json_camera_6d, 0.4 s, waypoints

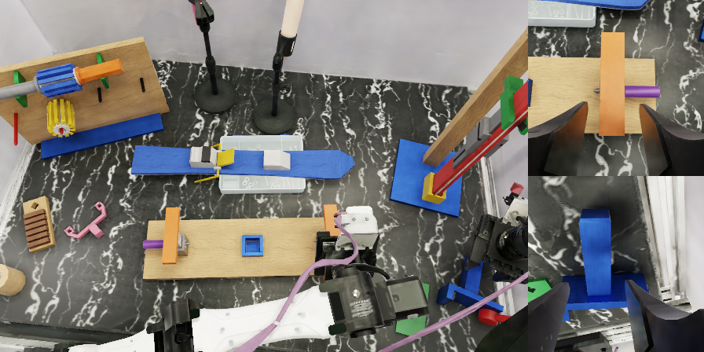R 451 188 823, 5 30 95, 91 37 -17, 54. L 139 128 758, -2 -58 82, 100 -3 0, 49. Camera 893, 1 -41 -91
{"right": {"position": [0.451, 0.188, 0.823], "rotation": [0.401, -0.879, 0.259, 0.915, 0.368, -0.168], "gripper": 0.054}, "left": {"position": [0.139, 0.128, 0.758], "rotation": [-0.021, -0.817, -0.576, 1.000, -0.027, 0.002], "gripper": 0.049}}

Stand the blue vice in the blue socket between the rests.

{"right": {"position": [0.453, 0.198, 0.846], "rotation": [0.406, -0.876, 0.261, 0.912, 0.372, -0.172], "gripper": 0.054}, "left": {"position": [0.138, 0.130, 0.762], "rotation": [0.002, -0.816, -0.579, 1.000, -0.014, 0.024], "gripper": 0.050}}
